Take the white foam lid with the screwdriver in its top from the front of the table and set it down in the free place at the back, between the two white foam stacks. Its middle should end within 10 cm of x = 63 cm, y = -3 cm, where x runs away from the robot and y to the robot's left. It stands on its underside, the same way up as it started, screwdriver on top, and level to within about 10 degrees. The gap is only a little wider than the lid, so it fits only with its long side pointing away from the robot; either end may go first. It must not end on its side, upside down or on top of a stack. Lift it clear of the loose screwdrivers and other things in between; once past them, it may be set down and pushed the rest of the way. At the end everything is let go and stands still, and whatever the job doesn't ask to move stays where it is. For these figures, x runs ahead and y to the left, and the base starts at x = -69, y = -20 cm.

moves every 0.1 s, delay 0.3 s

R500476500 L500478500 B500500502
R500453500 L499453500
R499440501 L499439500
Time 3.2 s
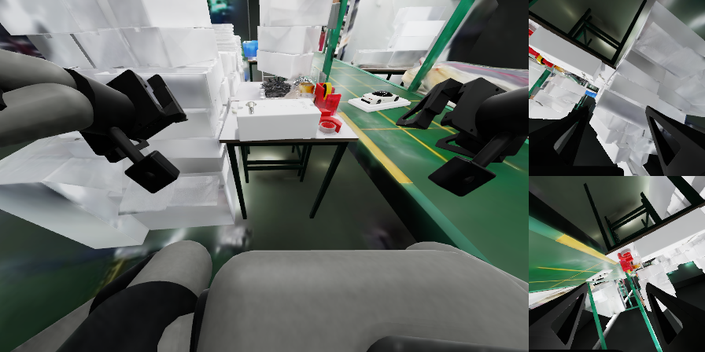C546 R576539320500564577411465529089e616563231 L452536319499563577415540466089e415563230

R497442500 L501442500
R496443501502498500500 L502443500503501500500
R497470502497499500500 L501469502497500500500
R499468504499500500500 L499466503499500499500
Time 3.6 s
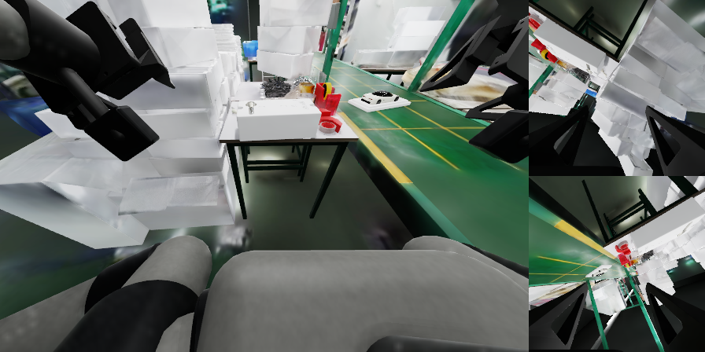C546 R577521320500563578412464530089e620553239 L452519319499563578415540467089e411554238

R501474501496501498500 L497471500498498500500
R501462502500500501500 L498461500501499499500
R501471500499500500500 L496469499498498500500
R502484499496501498500 L497482499498498501500
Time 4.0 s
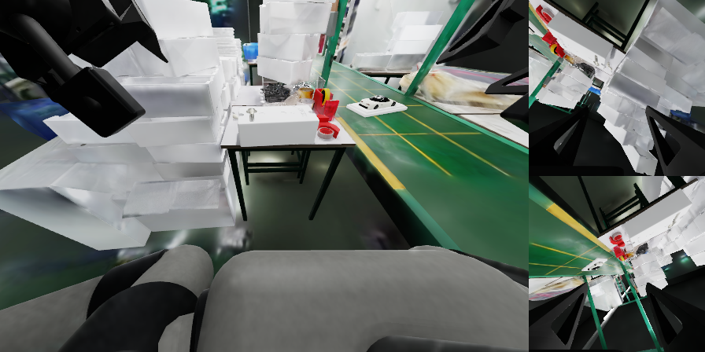C546 R575514320498562579411463527089e620549242 L453513319501561579414541469089e411550240

R501471501499500499500 L497469499500499500500
R502474500497501499500 L497472499499499500500
R502461501501500500500 L498460500501499499500
R501470499497501498500 L498469499499498500500
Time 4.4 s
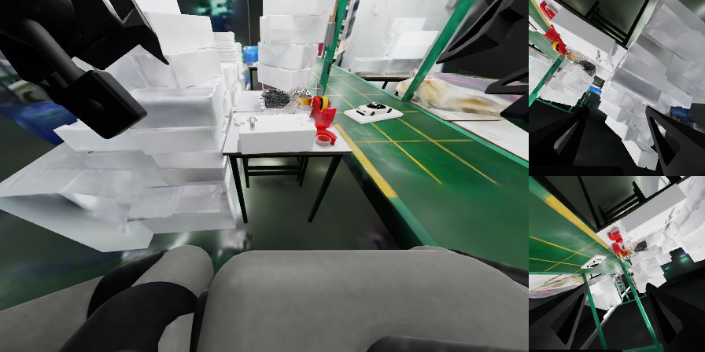C546 R575515320498562578411463527089e620549242 L453515319501562578414541469089e411550240

R500462501501500500500 L498460500501500499500
R501471500499501499500 L497468499499499501500
R501483499496501498500 L498481498
R501493499496501498500 L498491498
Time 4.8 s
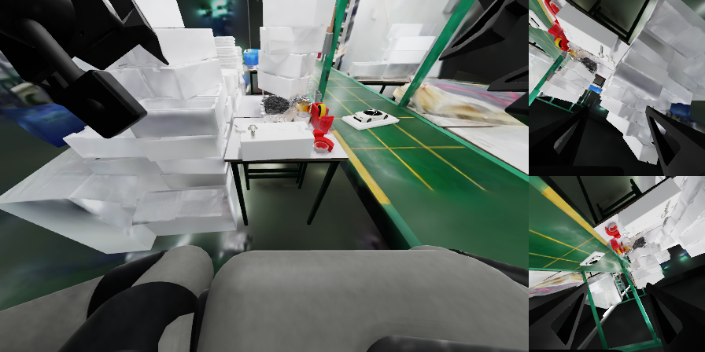C546 R576513320498561579411462527089e620548242 L453514319501562578415541468089e411550240

R502497499497501499500 L497494499
R502500499 L497496499
R502502500 L497499499
R502502500 L497499500
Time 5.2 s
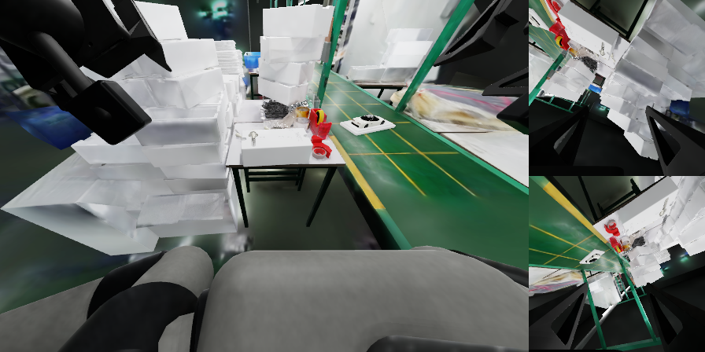C546 R575515320499562578411463528089e620549242 L453516319500563578414540468089e411551239

L498498500
hold
hold
hold
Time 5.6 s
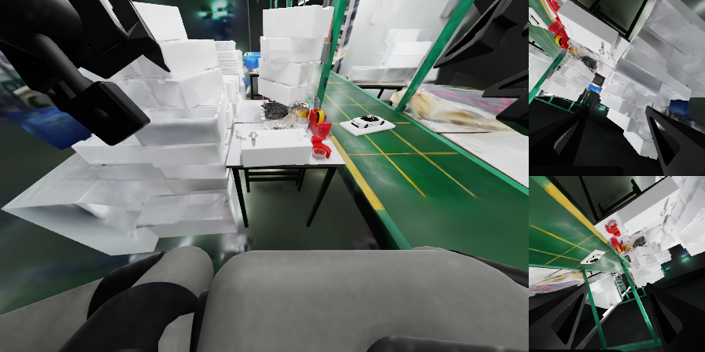C546 R576516320499563578411464528089e620549242 L452516319500563578414540467089e411551239

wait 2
B505501501
B510502502
B515502502
B518503502
B519503502
B519503502
B519503502
